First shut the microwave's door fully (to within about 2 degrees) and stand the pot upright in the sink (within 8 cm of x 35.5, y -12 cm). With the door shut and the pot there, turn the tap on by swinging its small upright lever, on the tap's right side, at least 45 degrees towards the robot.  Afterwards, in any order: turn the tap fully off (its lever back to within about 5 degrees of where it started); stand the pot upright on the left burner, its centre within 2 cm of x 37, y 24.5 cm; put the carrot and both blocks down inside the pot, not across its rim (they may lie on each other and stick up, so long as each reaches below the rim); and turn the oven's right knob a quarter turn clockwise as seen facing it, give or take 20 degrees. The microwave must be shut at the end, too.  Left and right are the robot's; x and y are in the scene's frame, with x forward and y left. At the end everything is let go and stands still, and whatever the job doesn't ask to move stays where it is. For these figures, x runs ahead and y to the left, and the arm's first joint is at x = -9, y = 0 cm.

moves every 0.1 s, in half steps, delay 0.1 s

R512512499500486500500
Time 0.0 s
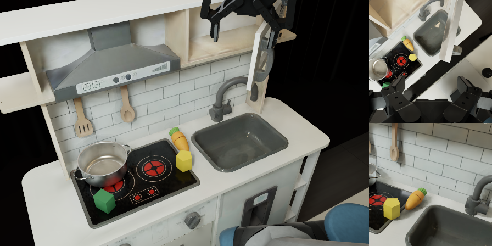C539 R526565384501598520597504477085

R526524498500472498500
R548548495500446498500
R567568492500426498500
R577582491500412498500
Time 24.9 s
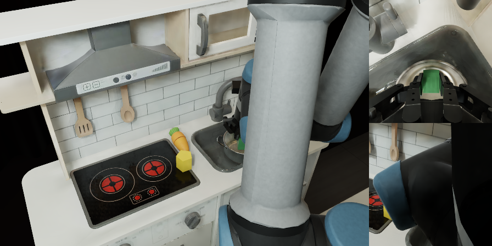C539 R544664436502594534600500496025

R500500500500500500508
R498478494500500500508
R499456486500498500508
R490442473500488496507
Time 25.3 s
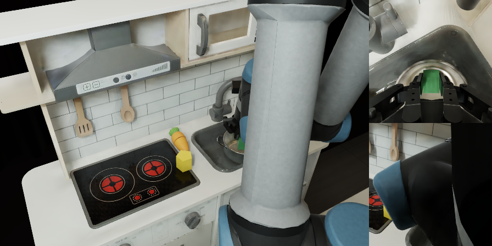C539 R544663436502594534600500496030

R481436461498476494500
R460446441497452486500
R445456424497430478500
R437476418496414472493
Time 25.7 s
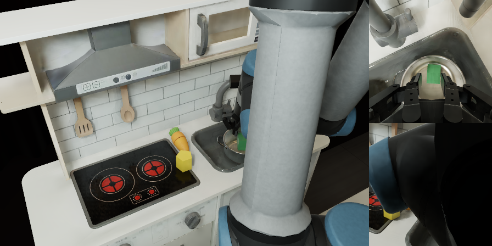C539 R542656432501594534600497506033

R435492416496404468493
R448508430498414470493
R462518443498424474490
R476516462499448480500
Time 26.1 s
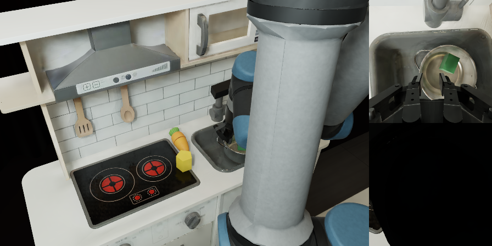C539 R535655423501595533590485541027

R485512477499468488500
R493508488499482492500
R497504492500492496500
R498504494
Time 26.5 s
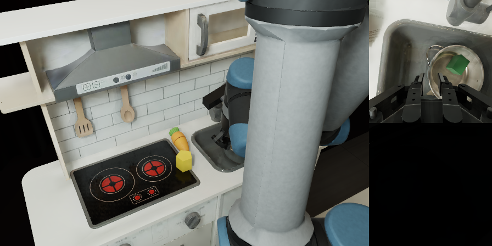C539 R533656419501595533580480556023

R498502496
R498502496
hold
hold
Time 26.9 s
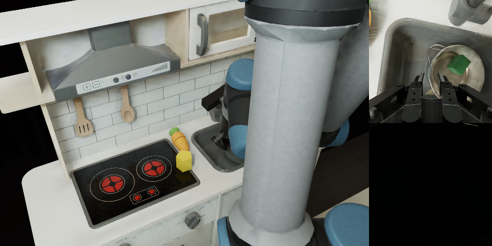C539 R532656419501594533580479556023

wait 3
R503518510
R505536518
R504552524
R504560528
R504546524500500500478
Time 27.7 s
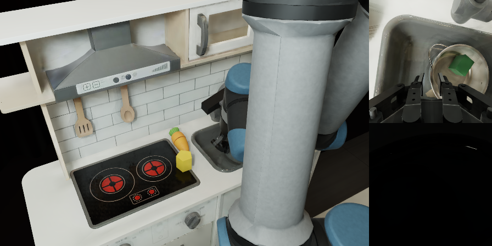C539 R532660420501595532580479556023

R503530518500500500478
R503512512500500500478
R504498506
R502464504500500500487
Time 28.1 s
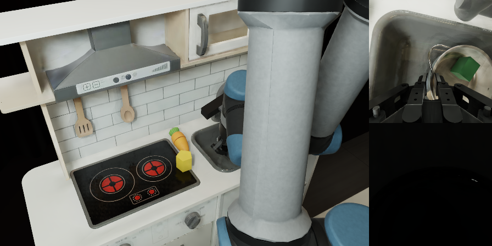C539 R532665421501595532580480557010

R502432502502500500494
R487398481502496500494
R472374462502492500494
R441368424502486500494
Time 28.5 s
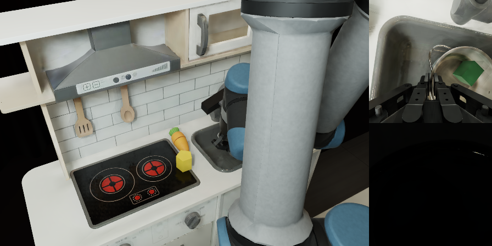C539 R532659421501595532580480557006

R413368392502478500494
R382380370500474500494
R361390359500470500494
R339408363500466500494
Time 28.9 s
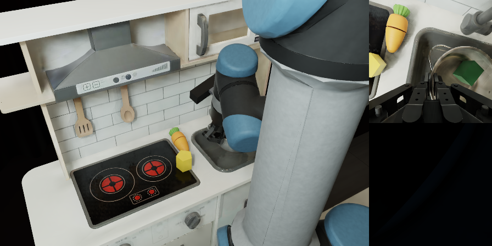C539 R520642408498595532574480564006

R322424370500464500494
R305446381500464500494
R295464392502462500494
R286488402502464502494
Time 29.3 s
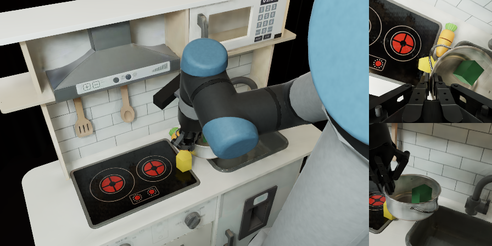C539 R499634392494595531564480575006

R282506408502462502494
R279528411502464502494
R279544415502464500494
R302560427502468500494
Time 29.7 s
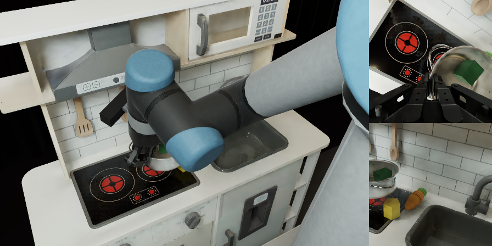C539 R473636381489595530551480583006

R326570437500472500494
R375570456500480500494
R418566471500488502494
R453546485502494502494
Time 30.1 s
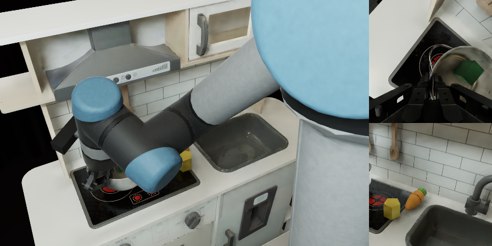C539 R454644374486595528542480589006

R474528494
R486512499
R492504501
R494500504
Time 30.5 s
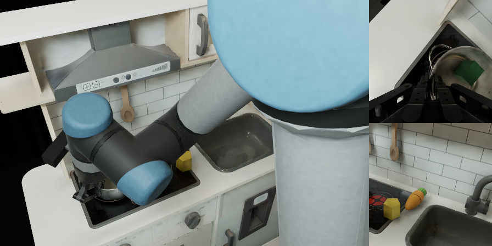C539 R451648373485595529541480589006

R496498504
R496496504
R498496502
hold
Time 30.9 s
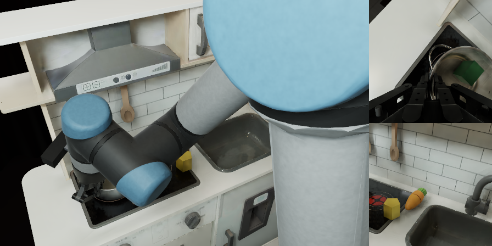C539 R451648373485594529541479589006

hold
hold
hold
R502500500498500500518
R500500500500500500518
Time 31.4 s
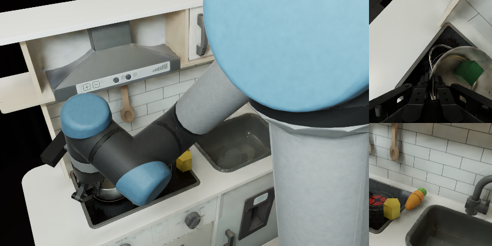C539 R451648373485594529541479589006

R507474492500500500518
R513446487500500500518
R547432489498508502512
R577428493496514506500
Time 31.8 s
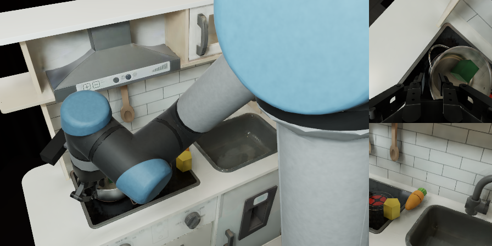C539 R451645372485594529541480589024

R627446516491526509500
R668468535489536513500
R699488555489542515515
R716502566487546515515
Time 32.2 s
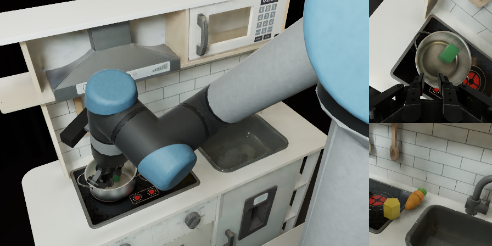C539 R467637375484595528552484584024

R724510575487548517527
R723514579487546519527
R689516578489540521525
R653516578491532521519
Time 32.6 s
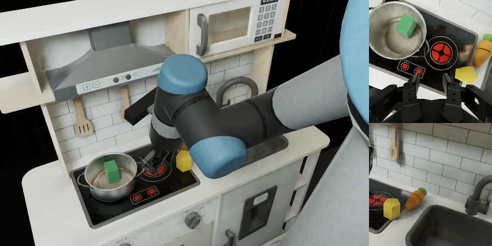C539 R493638385482595526568493573047

R591514578495522516511
R543514581497512512507
R514510563498506506500
R501508544
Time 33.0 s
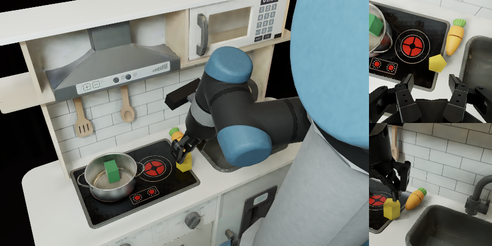C539 R504639394478594526574499567058

R498506526
R499504514
R501504508
R502502504
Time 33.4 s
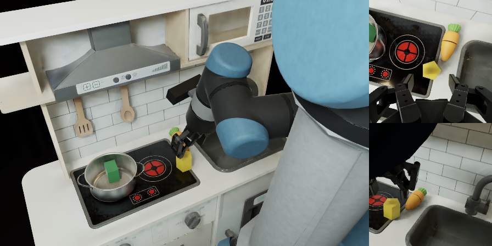C539 R503639397477594525574500567058

hold
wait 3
R494522506500498500500
R489546515500494500500
R483564519500494500500
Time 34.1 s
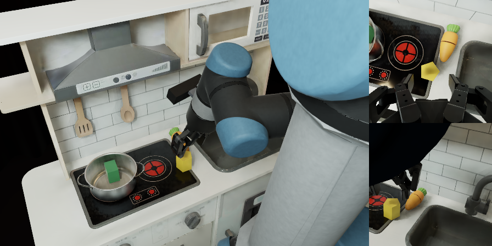C539 R503641399477594525574500567058

R481576519
R483562513500496500460
R488544505500498500460
R492524499498498500460
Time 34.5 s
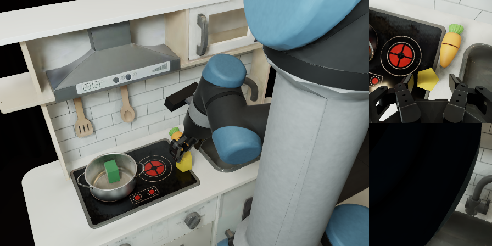C539 R502647401477594525573500568058

R496510494
R491484477498500500460
R486460463498500500465
R455432447500506500464
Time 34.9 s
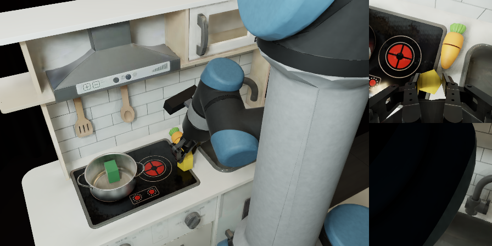C539 R501648401477594525573500569035

R424408435502510502464
R385402426502516502490
R355402424502522502490
R331426421502526502490
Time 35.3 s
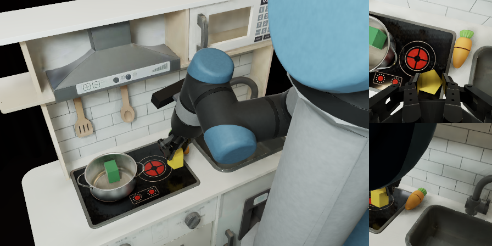C539 R493639395477594526575500566035

R317448420500528500490
R328480427500524500490
R344506436498522498490
R385534450498516498490
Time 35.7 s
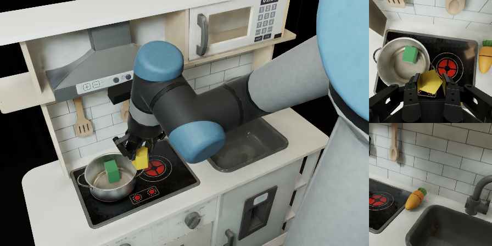C539 R473632386480594529582500557035

R418556465498510498490
R451574477498506500490
R473584486
R487578491
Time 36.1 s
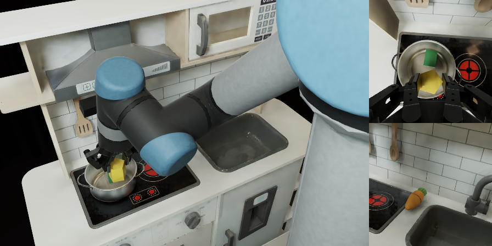C539 R462638382482594529585500553035

R494572494
R498552494
R500536494
R501522492
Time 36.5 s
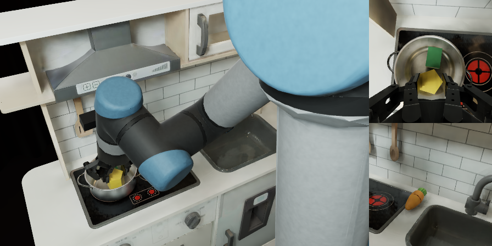C539 R460646382482594529585501552035

R501514492
R501508492
R501506492
R500504494
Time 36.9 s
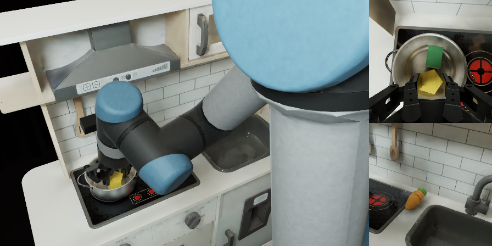C539 R460647381482594529585501552035

R500504496
hold
hold
hold
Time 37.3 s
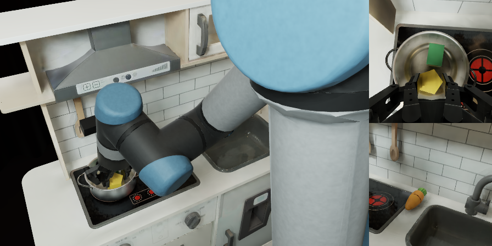C539 R460648381482594529585500552035

hold
hold
R500498500502500500514
R500500500502500500509
R506476496502500500509
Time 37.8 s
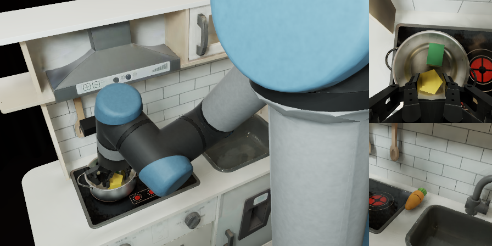C539 R460648381482594529585500552035

R510454493500500500509
R532442508502502500509
R550438525504504502500
R588450564510506507505
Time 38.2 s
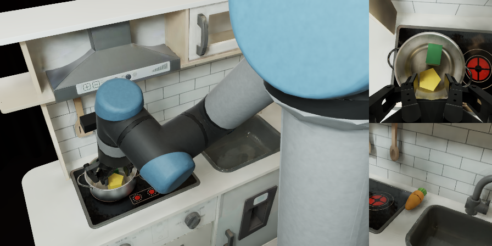C539 R462643381482594530585500552045

R618464596513510509505
R640486623515512509511
R655504640517514509511
R659520649517514509509
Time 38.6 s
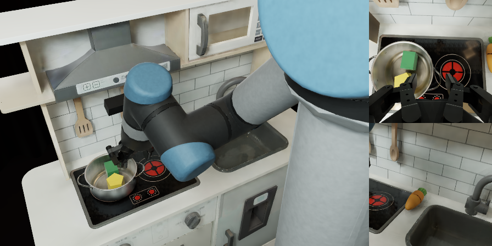C539 R474640391480592534587500549049

R658530653517516509508
R637532635516514507500
R617530616514512507500
R581522579510508505500
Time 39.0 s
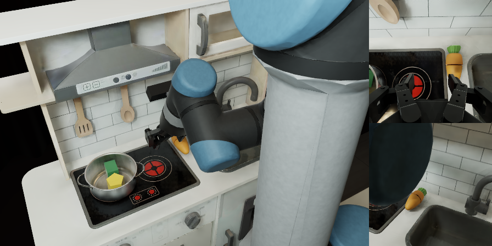C539 R494643410479588543590500543057

R553514550506504502500
R530508526
R515504513
R508502507
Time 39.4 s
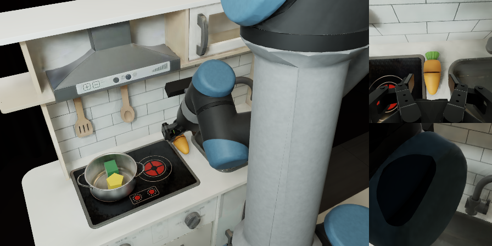C539 R500645416479587546591500542057

R504500504
hold
hold
hold
